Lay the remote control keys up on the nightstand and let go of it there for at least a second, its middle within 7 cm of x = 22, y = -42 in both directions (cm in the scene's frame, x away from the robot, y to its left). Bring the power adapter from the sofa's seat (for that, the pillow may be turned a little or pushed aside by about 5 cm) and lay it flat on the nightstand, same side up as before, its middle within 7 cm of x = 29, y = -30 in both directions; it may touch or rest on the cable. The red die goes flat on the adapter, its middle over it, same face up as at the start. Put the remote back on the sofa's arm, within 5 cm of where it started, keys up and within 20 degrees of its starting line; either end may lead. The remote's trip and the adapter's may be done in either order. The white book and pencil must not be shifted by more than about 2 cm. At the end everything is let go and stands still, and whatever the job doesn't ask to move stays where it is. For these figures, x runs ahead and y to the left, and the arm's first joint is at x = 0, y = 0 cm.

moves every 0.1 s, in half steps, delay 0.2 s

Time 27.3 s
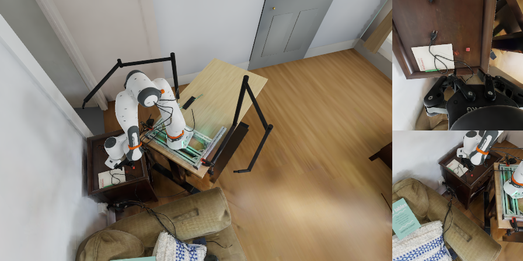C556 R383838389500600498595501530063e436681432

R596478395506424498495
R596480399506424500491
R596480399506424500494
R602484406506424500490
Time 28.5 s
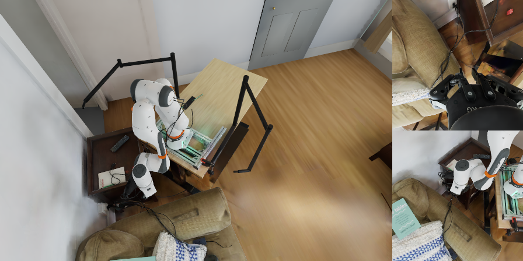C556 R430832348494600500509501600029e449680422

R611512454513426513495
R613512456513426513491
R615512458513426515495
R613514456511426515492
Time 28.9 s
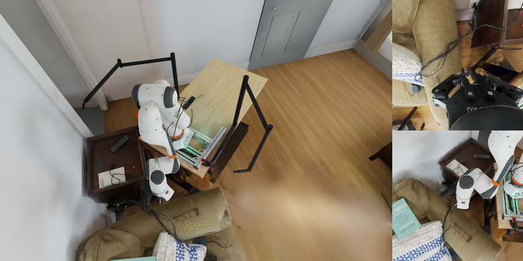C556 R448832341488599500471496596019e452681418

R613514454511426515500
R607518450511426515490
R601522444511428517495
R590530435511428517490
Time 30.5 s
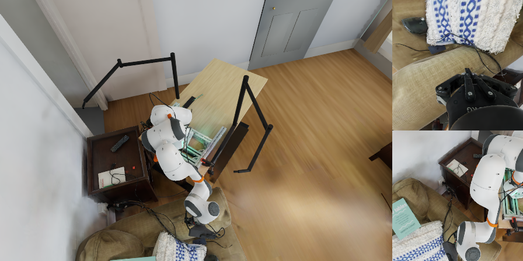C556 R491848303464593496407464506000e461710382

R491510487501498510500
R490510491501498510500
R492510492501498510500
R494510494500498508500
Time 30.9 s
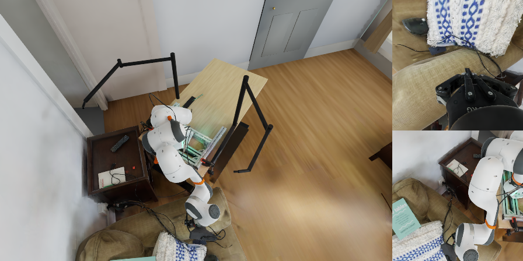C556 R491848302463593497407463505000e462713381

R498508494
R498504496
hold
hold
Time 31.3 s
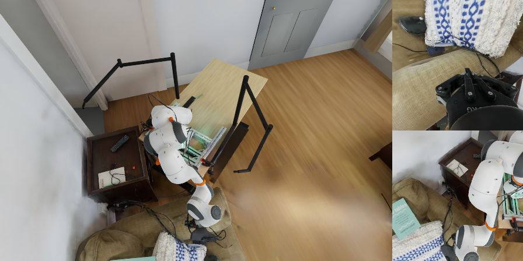C556 R490849301459591496409460503000e464714380

hold
hold
hold
hold
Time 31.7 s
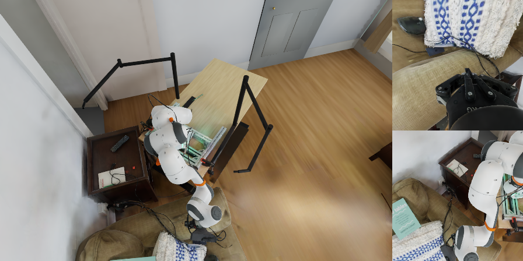C556 R490849301459591496409459504000e464714380

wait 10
R498508494
R499516484
R499540456502500504500
R500564430502502506500
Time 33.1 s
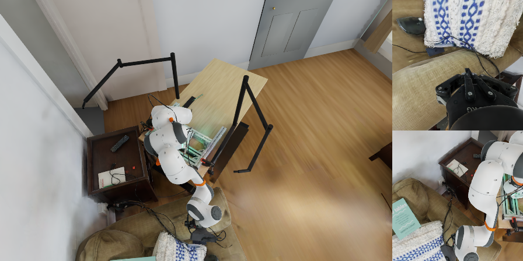C556 R490849301459591496409459504000e464716379

R501590406501502510500
R504608394503500512500
R507618404503500510500
R507620418504498508500
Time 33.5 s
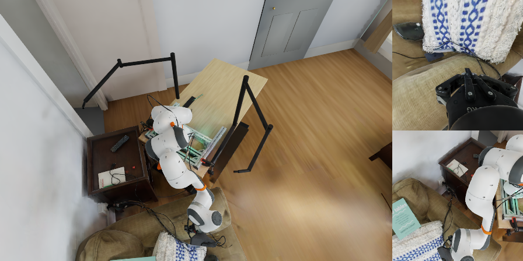C556 R489856292456590496410456506000e467724375

R505616442504498504500
R502612458
R500600470
R499590476
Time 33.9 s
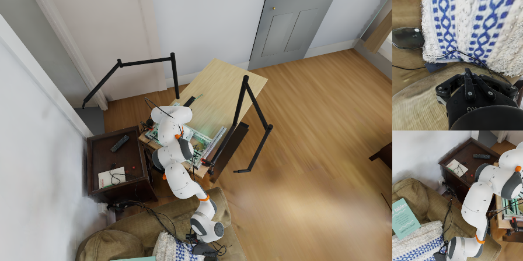C556 R490872285454589497411454506000e472741370

R501584478
R503580478
R503580478
R503582480
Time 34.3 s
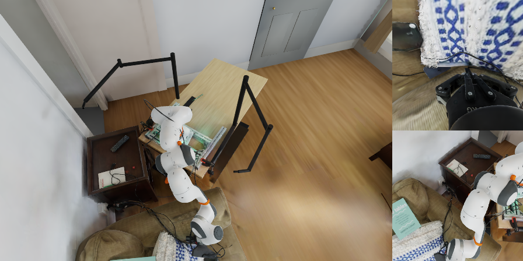C556 R489883284453588498412453507000e474752369

R503580480
R503578480
R505570480500494500500
R505564480500494500500
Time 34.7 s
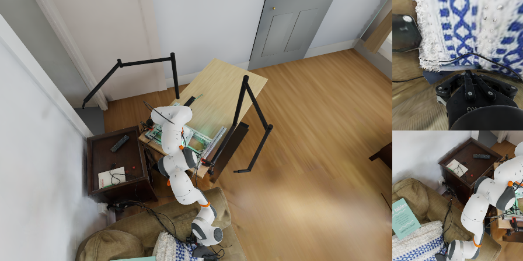C556 R489892284453588499412453506000e476761369

R505560480
R503558482
R499554486
R499552488
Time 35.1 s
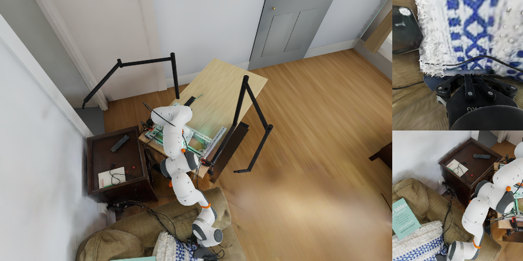C556 R490899283453588498412453506000e478769371

R497540490
R496530492
R498520500510492497500
R498514508517488491500e504514504
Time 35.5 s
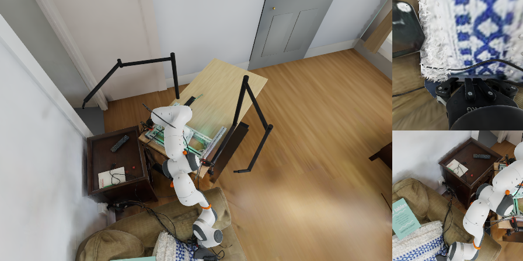C556 R491903282453588497412453506000e479775372

R501510516527482486500e498508502
R505506520533478482500
R513504519529482480500
R515504519525488479500
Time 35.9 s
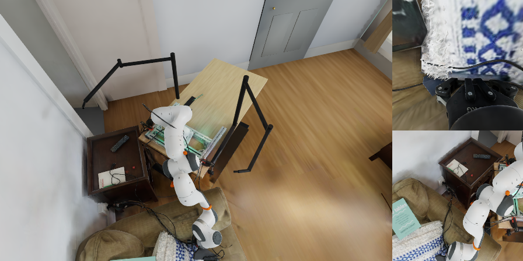C556 R492903285457590503410457496000e479776372

R521504519521494479500
R527506522519496477500
R533506522517498477500
R537506524515500477500
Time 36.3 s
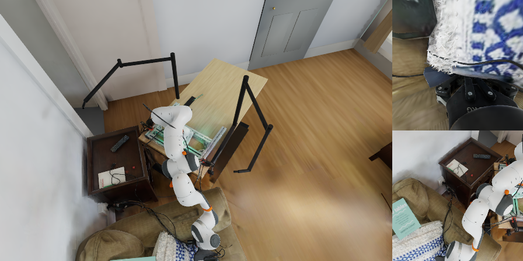C556 R494903287464593509407465489000e478775372

R541508526515500477500
R544508529515500477500
R546510531515498477500
R548510531515498477500
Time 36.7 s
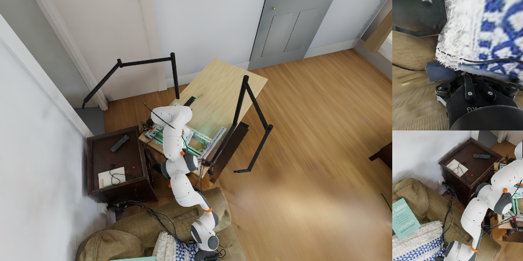C556 R499903288472595514404473488000e477775372

R548510529515498475500
R548510529515500475500
R549510527514500473500
R549512525512500473500
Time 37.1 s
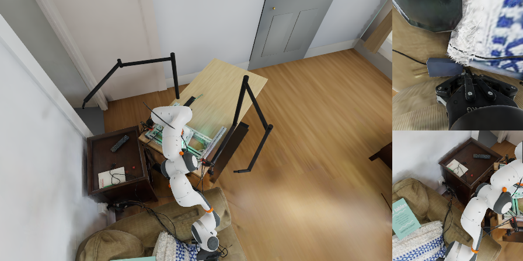C556 R506902291480596518403482487000e476775371

R549512523511498475500
R551514521509498474500
R553514523507498480500
R555516523505500484500
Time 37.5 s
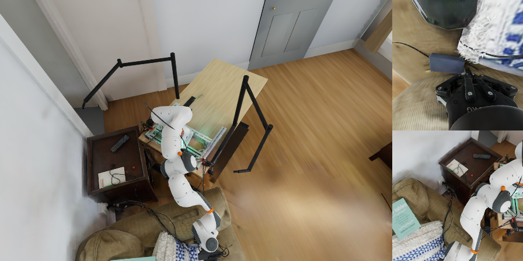C556 R511902292488597521401491486000e476775371

R551516521505500486500
R549518521505500488500
R537518520505500490500
R529518518504500492500
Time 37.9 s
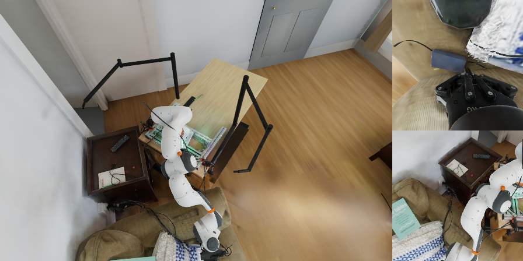C556 R516902294492597521401495486000e476775371

R521506513502502492500
R517494511502502492500
R520474507500502492500
R520454503500502492500
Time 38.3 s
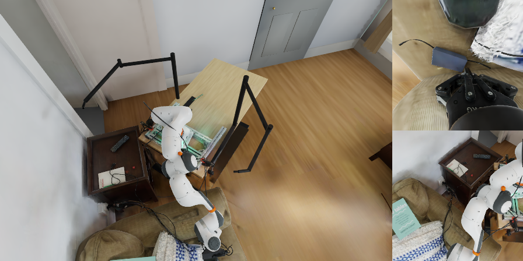C556 R518901294492597521401495485000e477774371

R544458506496502492500
R566468510492502492500
R583488517490502493500
R589502519488500495500
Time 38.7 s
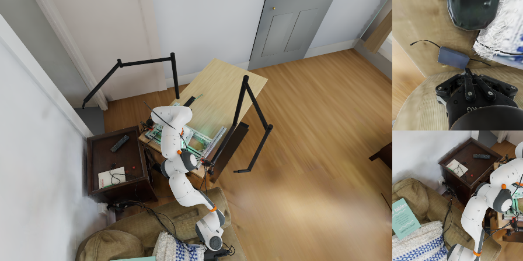C556 R524896293495598519401497486000e477770371

R573508516490500497500
R554508509492500498500
R526506501494500498500
R506506494
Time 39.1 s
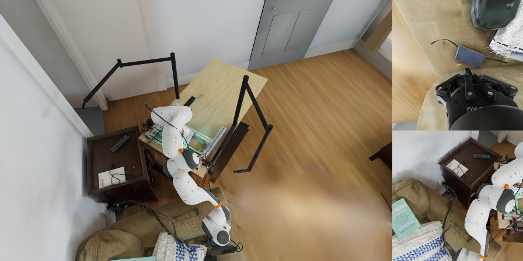C556 R536895297496599516401499486000e480768371

R498506492
R496506494
R496506494
R496506494
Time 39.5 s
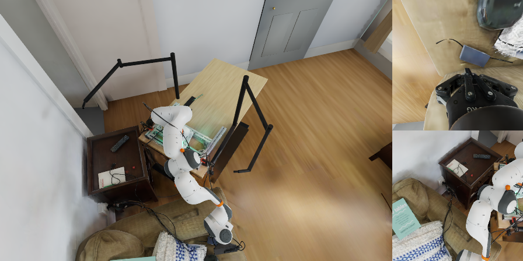C556 R537895297497599515401499486000e481768371

R496506496
R496506498
R498504500
hold
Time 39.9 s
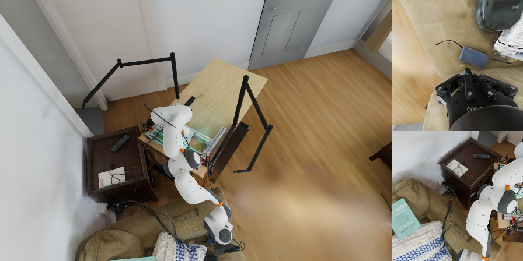C556 R537896296497599514401499486000e481768371

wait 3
R512504503
R524508507498500500500
R530520508
R532528508
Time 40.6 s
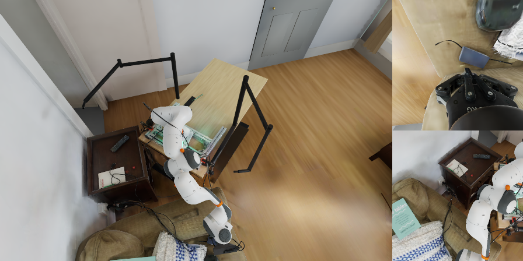C556 R537896296497599514401499486000e481769371

R524538503
R514544497
R508546494
R504546494
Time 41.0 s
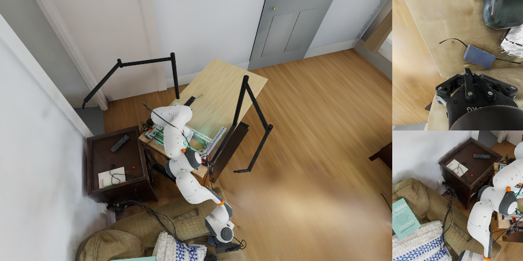C556 R541899298498599513401500486000e483771372

R504536496e523540517
R502524496e521528513
R496516496
R490510495
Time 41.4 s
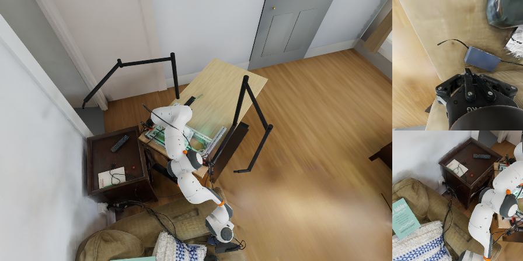C556 R540903297497599512401499487000e485775373

R482508493504498498500
R474506491506498498500
R473504486504496498500
R471504484
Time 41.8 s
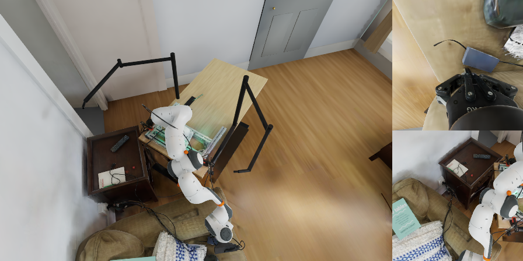C556 R538904297496599512401498487000e485775373

R471504482502496498500
R473504478500498496500
R475504475498498496500
R476504473496496496500
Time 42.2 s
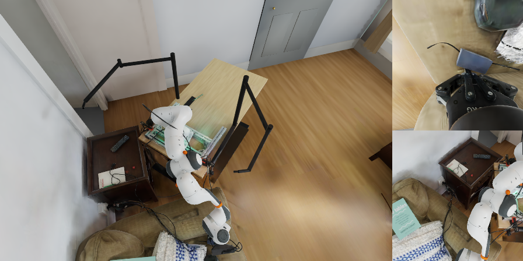C556 R534904294496599512401498487000e483775373

R476504471496496496500
R476504469494496496500
R478504471494496496500
R480504473494496498500
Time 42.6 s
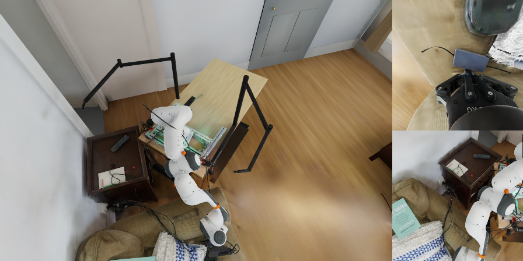C556 R530904291497599510401499488000e481775373

R487504481
R495504488
R498492492
R500480494500494498500
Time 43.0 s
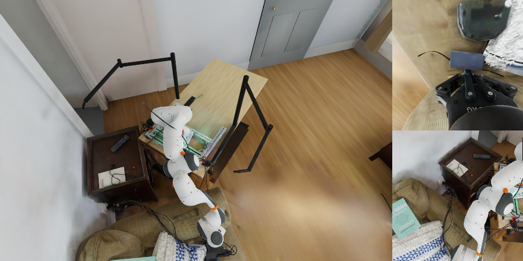C556 R527904289498600508401499488000e479775372

R500458494502496500500
R500438496
R503436484500522500500
R507442476496548500500
